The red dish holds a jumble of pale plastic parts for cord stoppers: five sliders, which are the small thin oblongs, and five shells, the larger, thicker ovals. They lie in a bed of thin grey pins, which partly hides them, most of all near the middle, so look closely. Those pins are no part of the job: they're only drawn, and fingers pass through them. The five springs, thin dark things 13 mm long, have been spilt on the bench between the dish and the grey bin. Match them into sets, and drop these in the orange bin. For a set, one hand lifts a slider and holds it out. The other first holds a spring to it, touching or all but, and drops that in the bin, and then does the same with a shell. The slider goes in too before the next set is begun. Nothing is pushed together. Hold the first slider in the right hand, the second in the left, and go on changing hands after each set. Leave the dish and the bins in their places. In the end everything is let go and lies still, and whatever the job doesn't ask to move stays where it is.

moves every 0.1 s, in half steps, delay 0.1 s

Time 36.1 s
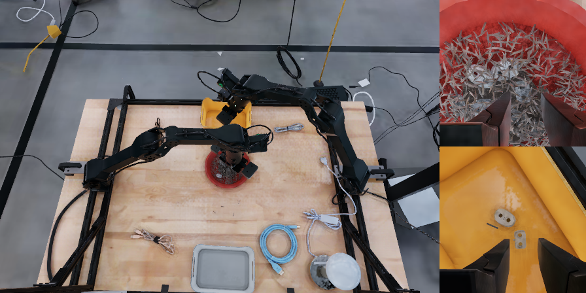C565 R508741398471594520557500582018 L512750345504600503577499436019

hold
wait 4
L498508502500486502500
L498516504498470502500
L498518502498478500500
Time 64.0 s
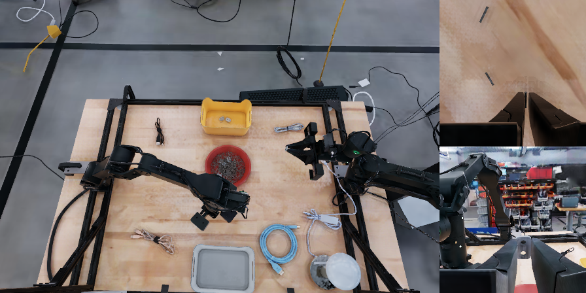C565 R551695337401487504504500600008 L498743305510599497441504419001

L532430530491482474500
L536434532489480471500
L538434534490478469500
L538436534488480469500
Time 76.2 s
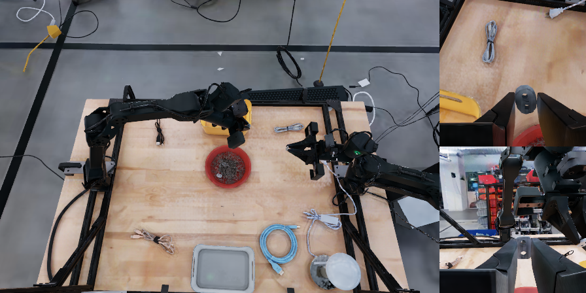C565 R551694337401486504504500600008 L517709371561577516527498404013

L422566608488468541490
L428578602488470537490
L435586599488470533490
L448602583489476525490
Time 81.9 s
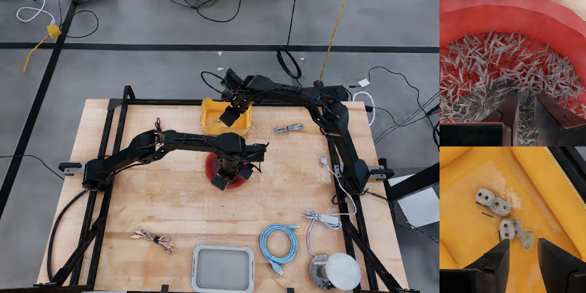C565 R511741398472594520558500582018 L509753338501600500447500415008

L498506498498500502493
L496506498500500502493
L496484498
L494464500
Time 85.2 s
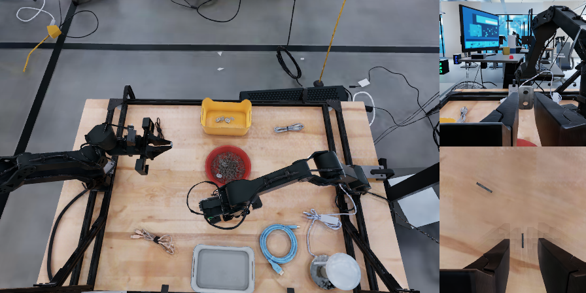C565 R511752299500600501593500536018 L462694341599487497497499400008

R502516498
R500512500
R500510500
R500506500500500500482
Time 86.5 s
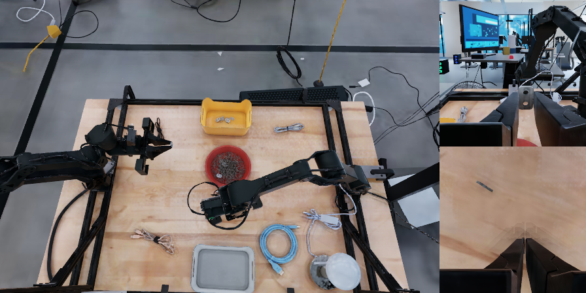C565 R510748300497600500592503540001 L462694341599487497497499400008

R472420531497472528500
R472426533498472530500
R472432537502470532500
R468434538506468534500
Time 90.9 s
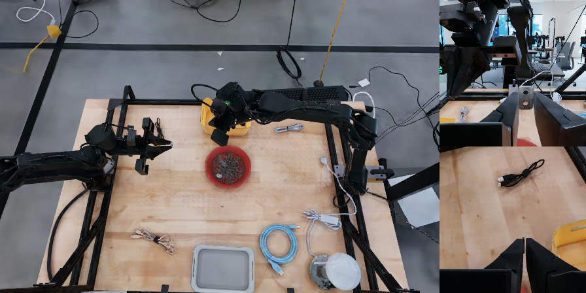C565 R494708370440577519533502594001 L462694341599487497497499400008

R552552571490522469500
R550558569489520471500
R548560569487520473500
R543568564489518475500
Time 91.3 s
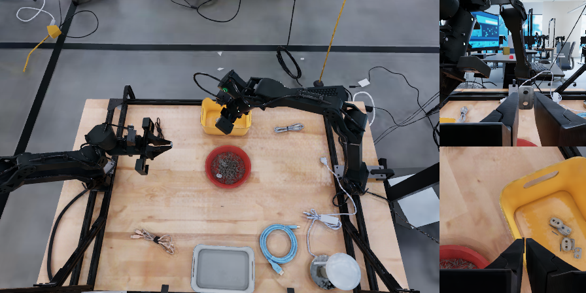C565 R504720384459589520546501589001 L462694341599487497497499400008

R539574560489518477500
R530584548491514483500
R524588541495512488500
R515578525498506494500
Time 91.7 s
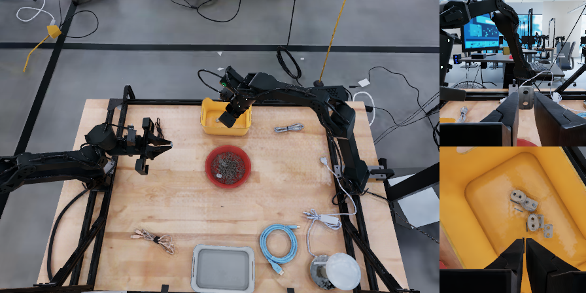C565 R510736393470594519554500584001 L462694341599487497497499400008

R505562510
R500532502
R500512502
hold
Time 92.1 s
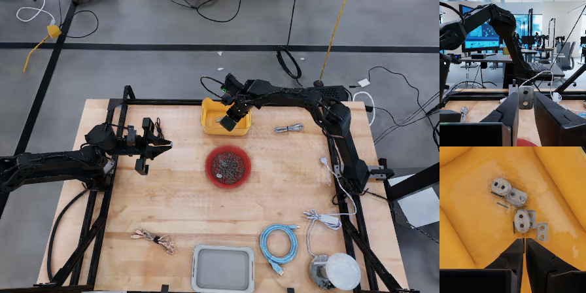C565 R510742393471594519555500584001 L462694341599487497497499400008

hold
hold
R500480496500500500523
R500460494500500500523
R492434458498496500515
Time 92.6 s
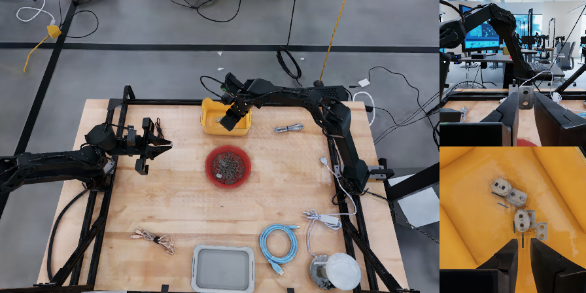C565 R510736392471594519554500584022 L462694341599487497497499400008

R486418423496494502500
R480450385490496495500
R479486369484498491500
R479530363479500477500
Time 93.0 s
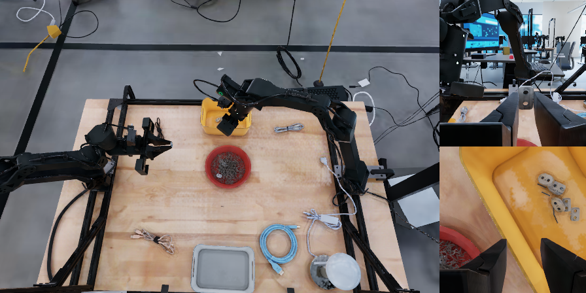C565 R506729369475596511552504585022 L462694341599487497497499400008

R479550367478502467500
R484576389482502463500
R489594405486500465500
R493580448493500480500
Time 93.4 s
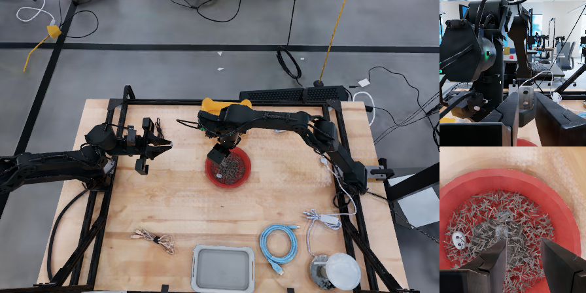C565 R503744348498600500553501585022 L462694341599487497497499400008

R497558478498498492500
R500530496
R500510500
hold
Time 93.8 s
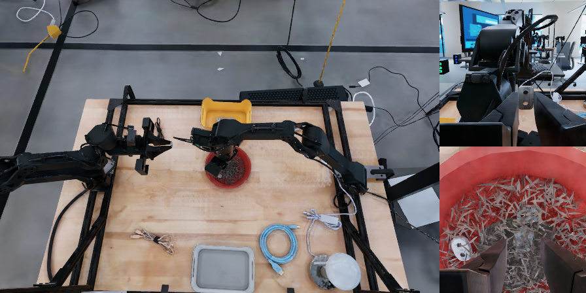C565 R503749347500600499554500584022 L462694341599487497497499400008

hold
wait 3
R502508500
R504514500
R502516500
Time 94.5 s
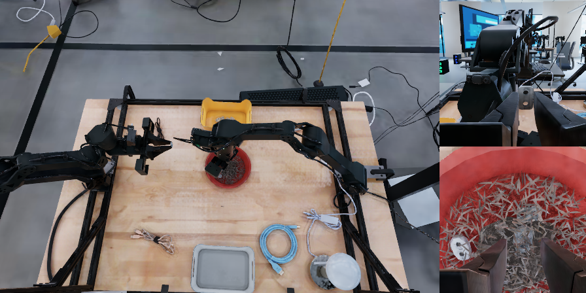C565 R504751347500600499553500585022 L462694341599487497497499400008

R500514500
R500512500
R500510500
R500506500500500500478
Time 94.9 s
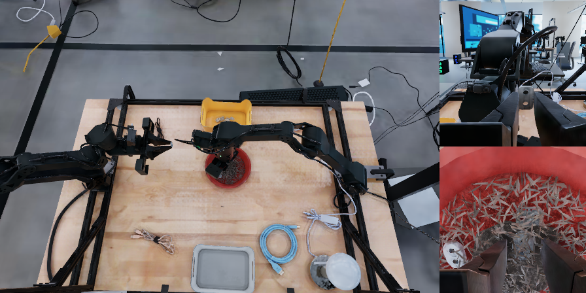C565 R503753347500600500553501585017 L462694341599487497497499400008

R502504500500500500478
R502504500500500500489
R502504500500500498489
R502504500500500498489
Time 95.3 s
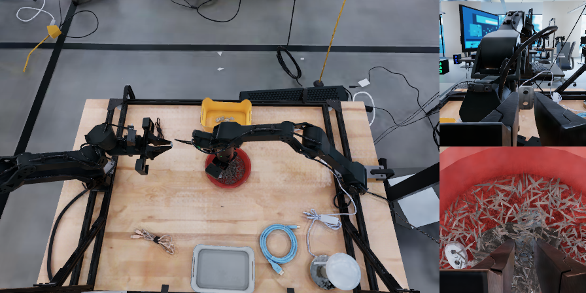C565 R503753347499600500553501585012 L462694341599487497497499400008

R500484498500498502490
R500466498500498506490
R486424495505490524490
R474392493508482540490
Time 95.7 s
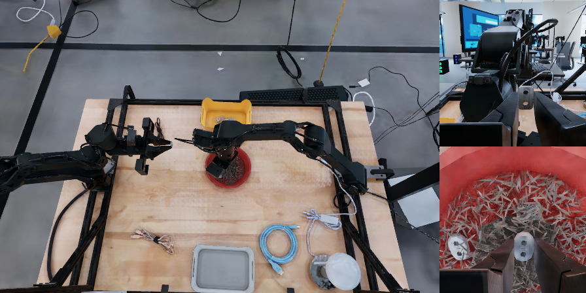C565 R503747347494600501552502586012 L462694341599487497497499400008

R462378490513476555490
R455378488515472563490
R447380485518470567490
R441382483522470569490
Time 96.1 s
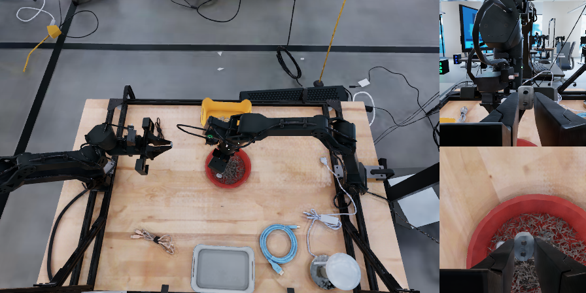C565 R494723344454589505531511594012 L462694341599487497497499400008

R433386482522474567490
R427390482523474565490
R415400483521478557490
R405412485521482551490
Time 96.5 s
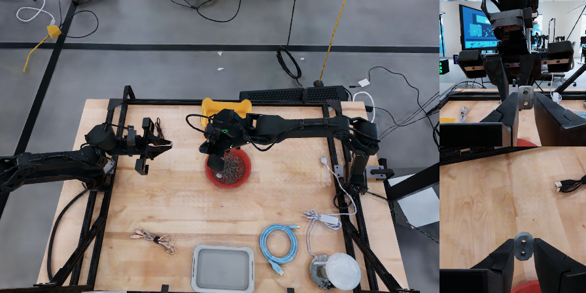C565 R479703341419559505509505599012 L462694341599487497497499400008

R416444492512490531490
R432472496505494514490
R458488500
R474492501
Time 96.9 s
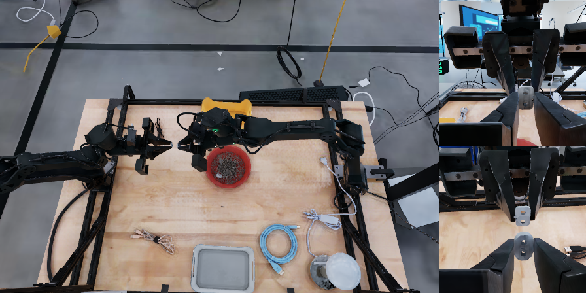C565 R465697340412547503504500600012 L462694341599487497497499400008

R490492499
R496494498
R500496500
R500496500
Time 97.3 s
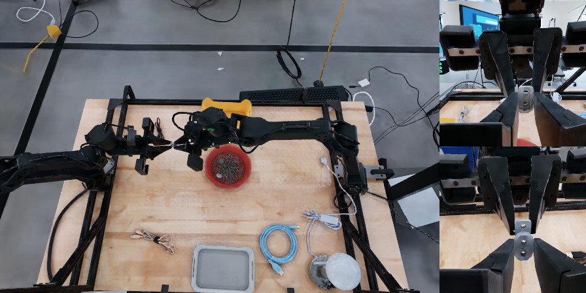C565 R464696340412547503504500600012 L462694341599487497497499400008

R500494500
R498494500
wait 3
R520500507500502498490
R537504512500504498490
R568516544499512488490
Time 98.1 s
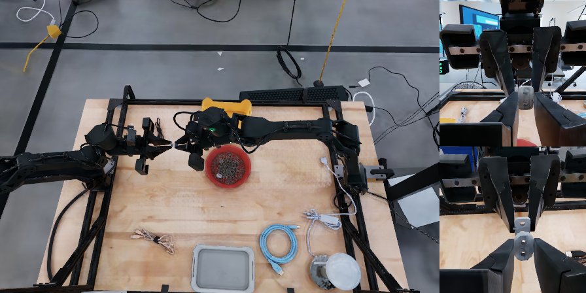C565 R469696342413548505506500600012 L462694341599487497497499400008

R588528573495520478490
R593538595494526468490
R589546601492528462490
R585552603488530457490
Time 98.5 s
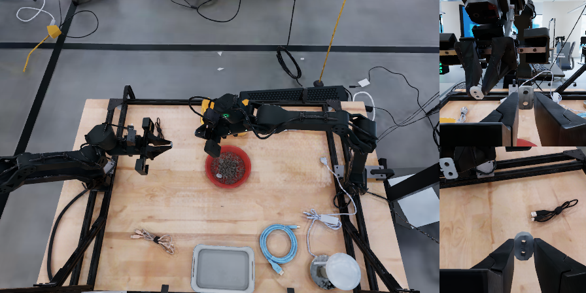C565 R486703361427567516523501597012 L462694341599487497497499400008

R580554606486530457490
R574562606486530459490
R573570602486530459490
R565582598484530463490
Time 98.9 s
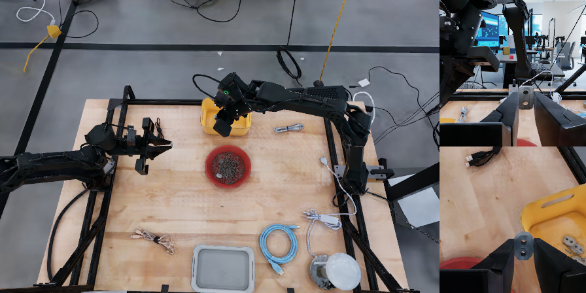C565 R500714379450584521541501591012 L462694341599487497497499400008

R559592593484528465490
R546604577487522475490
R535612560491516481490
R518590531494508492490
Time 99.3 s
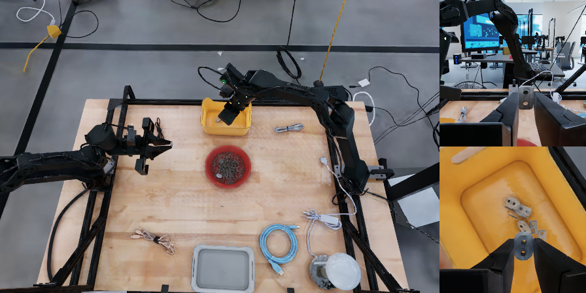C565 R510736396471594519556500583012 L462694341599487497497499400008

R507564514
R502530502
R500510500
hold
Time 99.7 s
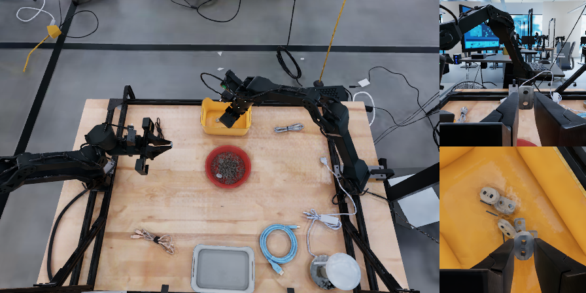C565 R510742397471594519556500583012 L462694341599487497497499400008

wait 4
R500478496500500500514
R498456492500500500509
R488432459506476496506
R482422427512450493500
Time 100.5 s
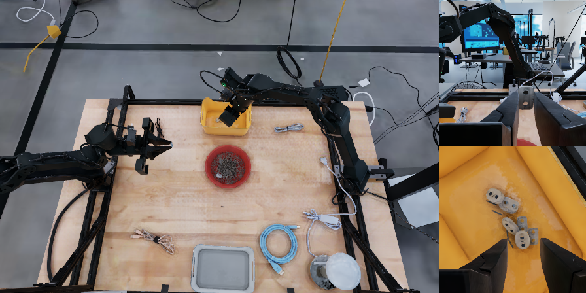C565 R509732391471594518548498588021 L462694341599487497497499400008

R477450405517422485500 L497500522500492502492
R475480403521408479500 L494502544500484504492
R477510405517400473500 L491502586491466518492
R479522409514398469500 L490504616482454529492
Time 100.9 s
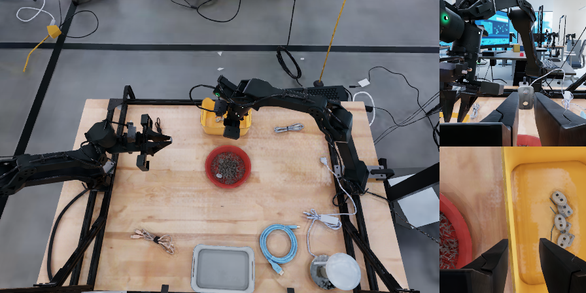C565 R504728372475596511484485598020 L461695353599495513513496401008

R481536413510400466500 L495510632474448541492
R482544415508400466500 L503512634468448544492
R482566419504408470500 L519516633461454550492
R482582425499416472500 L531524630457458552492
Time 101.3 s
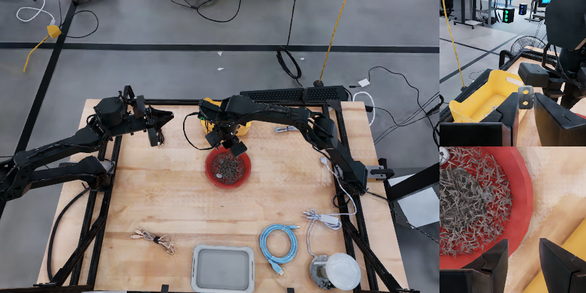C565 R502737357490599503429491569020 L462698377587528541546486412008

R489578451499452480500 L554536613455468552492
R495560476499484488500 L571546602453474552492
R500532496 L588560581455480554492
R500512500 L599568559457486552492
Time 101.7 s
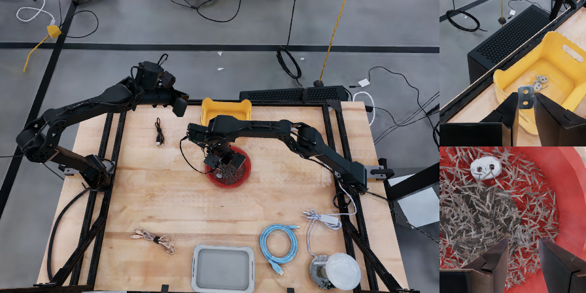C565 R500749350500600500416500554020 L475707398561569539567481428008

L600588535463492550492
L597598521468496546492
L580612508478500535492
L564618503487500523492
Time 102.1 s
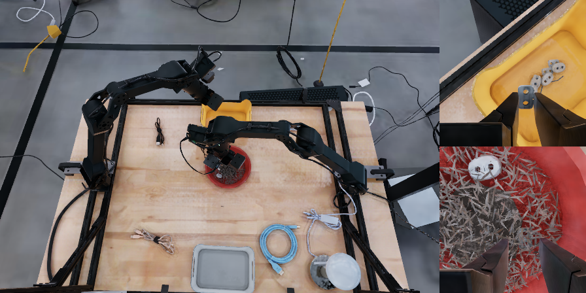C565 R500749350500600500416500554020 L495731403532592521574490434008

L538592500493500510492
L518560501
L504528502500500500514
L502514500500500500511
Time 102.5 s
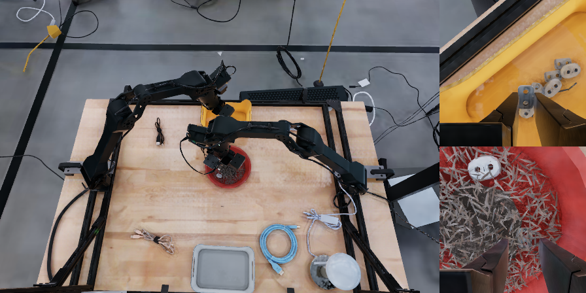C565 R500749350500600500416500554020 L498742403529594520575491434010

L500502500500500500508
hold
hold
hold
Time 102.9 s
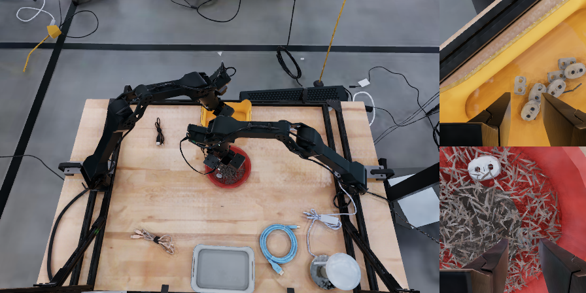C565 R500749350500600500416500554020 L498743403529594520575491434019

hold
R502508502
R500516506
R500518504
R500514502
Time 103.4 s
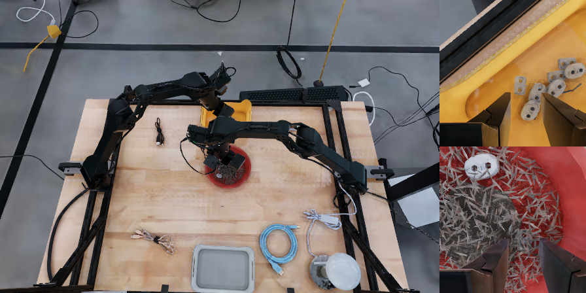C565 R500752351500600500416500554020 L498743403529594520575491434019

R500512498
R500510498
R500504498500498500480
R502504498500498500480
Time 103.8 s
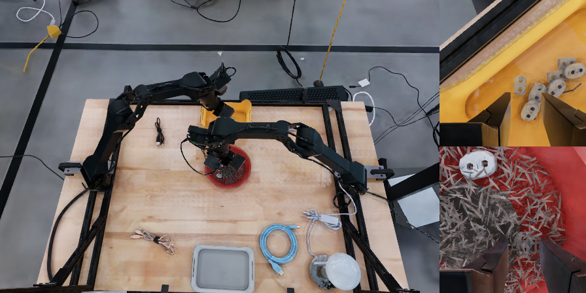C565 R500753351499600500415499553009 L498743403529594520575491434019

R500504500500500500491
R502504500500500498493
R502504500500500498493
R500504500498500500493
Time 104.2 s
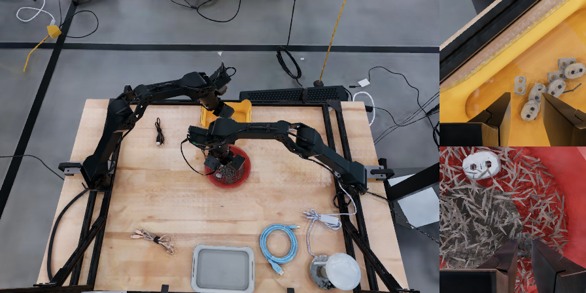C565 R500753351500600500415499553008 L498743403529594520575491434019

R504480498
R508458498500502500493
R522422491503520528493
R539392488501538554493
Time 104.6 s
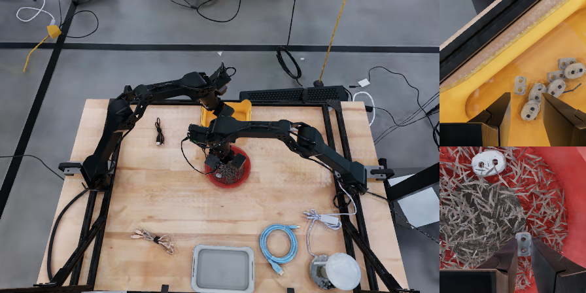C565 R504743349489599501420491559008 L498743403529594520575491434019

R557394483494550574493 L500482494
R561400481490552582493 L501460490500502500500
R565414481481548585493 L503442446500512500500
R567418480473544587493 L503432406500520500500
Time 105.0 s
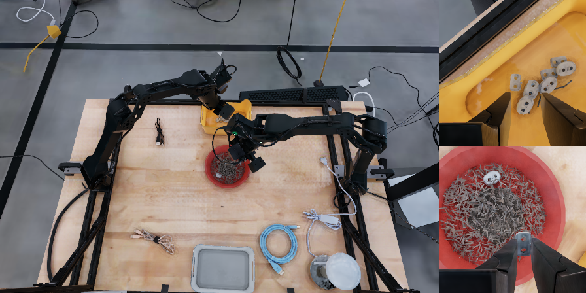C565 R514726346445583506455464581008 L498736400529594519574491433019

R573424480465536588493 L505452374502532500500
R575424478461530590493 L505472360504540502500
R581424476457520590493 L504494356504544506500
R585424474455510588493 L504500356501546510500
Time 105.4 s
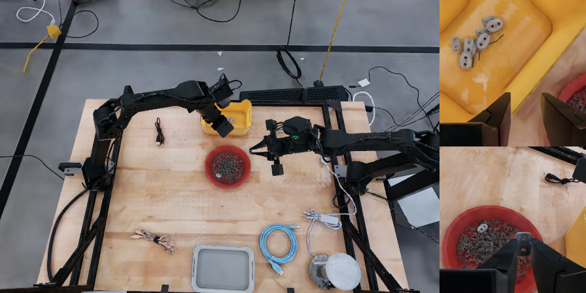C565 R531709341405530507500476597008 L500728369532594511550493414019

R595426475458500580493 L502510358501550516500
R603428475462496574493 L504516358501552522500
R583450480475496547493 L503524360501552526500
R561470489489498521493 L501530362501552528500
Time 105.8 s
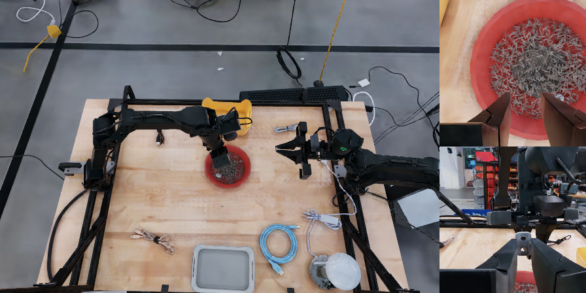C565 R548696338401489504505499600008 L501731340519598502517499402019

R530488496496498506493 L501540362501550528500
R510498499 L501548366501548526500
R500494498 L502562378503540522500
L502572388503534518500
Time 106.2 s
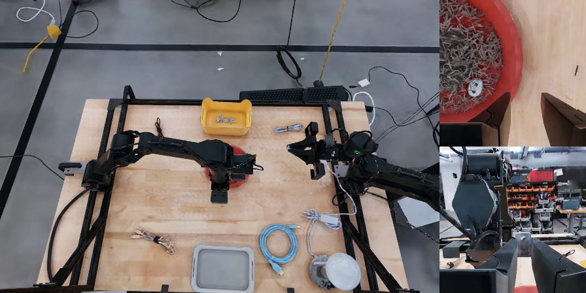C565 R551694337401486503503500600008 L501740317504600499488500401019

L502566428502522508500
L500556466500510502500
L500530492
L500510498
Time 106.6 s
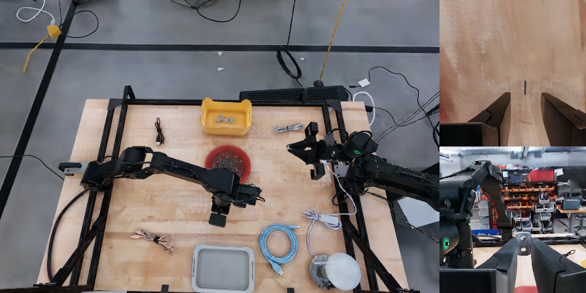C565 R551694337401486503503500600008 L501751307501600499479499402019

hold
hold
hold
L500510500
L502518498
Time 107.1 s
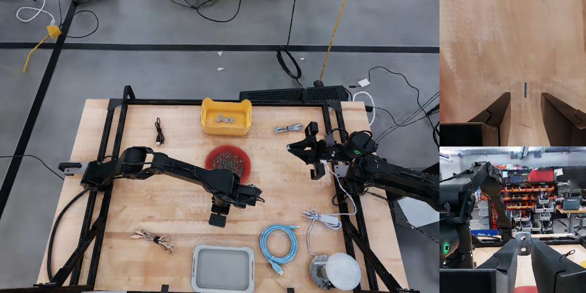C565 R551694337401486503503500600008 L501751307500600499479499402019

L500520498
L500516500
L500512500
L500512500
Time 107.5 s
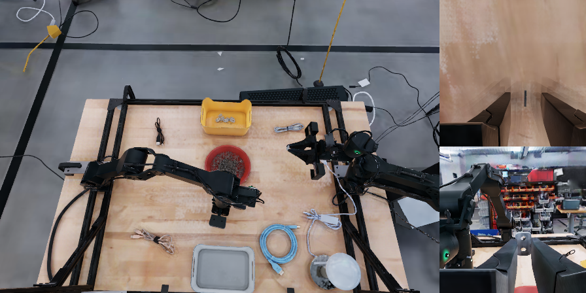C565 R551694337401486503503500600008 L501754307501600499479499402019

L500508500500500500481
L498506500500500502481
L498506500500500502492
L496506500
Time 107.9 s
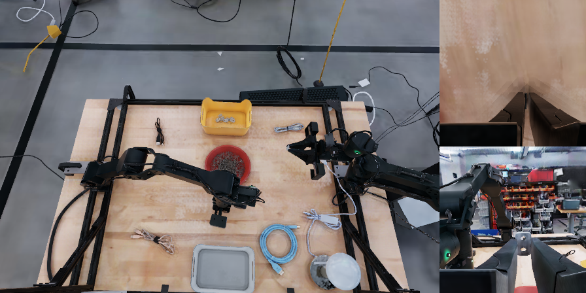C565 R551694337401486503503500600008 L502754308501600500479500402001

L496506500
L496506500
L498486500500498500500
L500468502500498498500
L510444509497498488500
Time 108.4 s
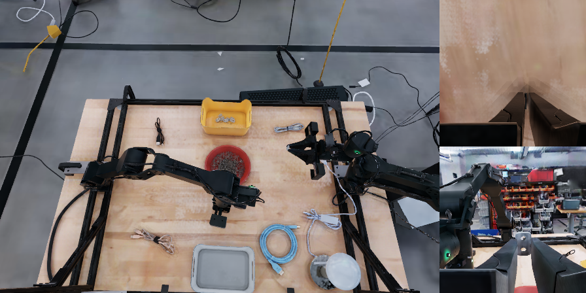C565 R551694337401486503503500600008 L501753308501600500480500402001

L517428515495496480500
L525426523493494474500
L527430525493494472500
L529432528494494470500
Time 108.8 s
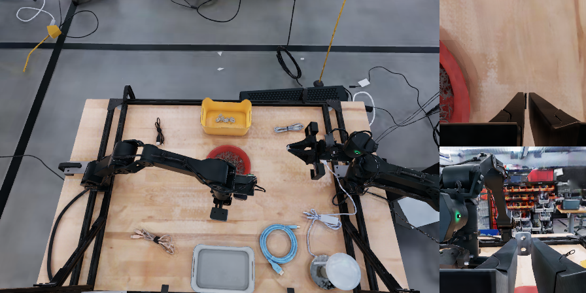C565 R551694337401486503503500600008 L507737312520598496484499401001

L530434530494494468500
L532436530494494466500
L534438530494494466500
L536438532496494466500
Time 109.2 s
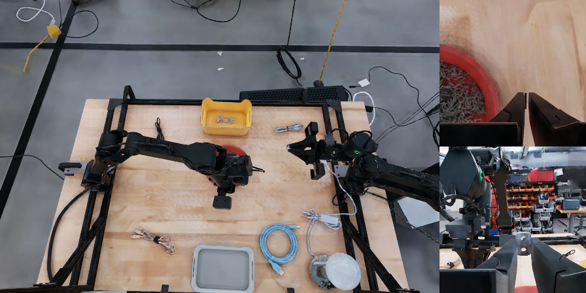C565 R551694337401486503503500600008 L513725318542591493488498401001

L536440532496494464500
L538442534496494464500
L538442534496496464500
L540442534498496464500
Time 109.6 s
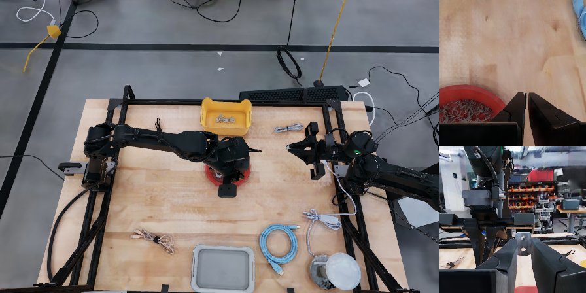C565 R551694337401486503503500600008 L521714325563577493491498400001

L542442534500494464500
L546444534500494466500
L546446532500496468500
L550446533500496470500
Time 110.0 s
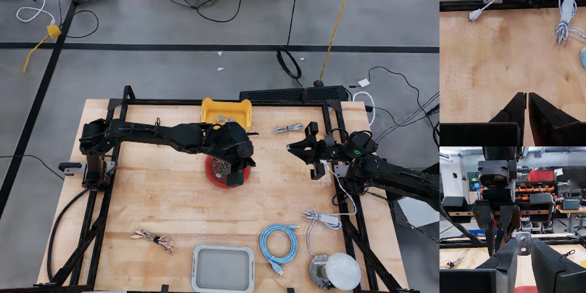C565 R551694337401486503503500600008 L529705331577563495494499400001

L554448533500496470500
L558454531501496472500
L563458527501498474500
L563470517501498482500
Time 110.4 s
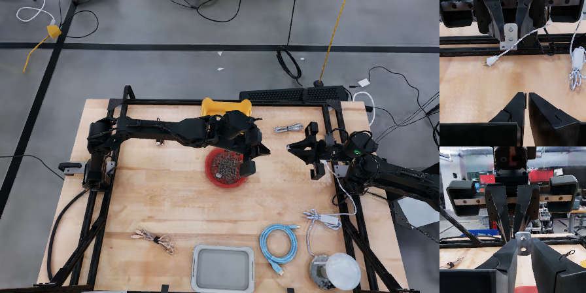C565 R551694337401486503503500600008 L543696338589546497497500400001

L560480509501500490500
L540492502500500500500
L522494501500500506500
L508496500
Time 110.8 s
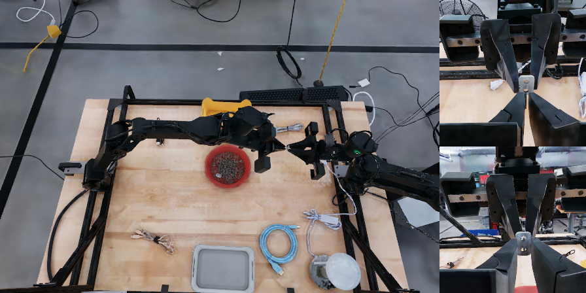C565 R551694337401486503503500600008 L550695338589546497496500400001

hold
hold
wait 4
L482502505500498494506
L465504512501498490500
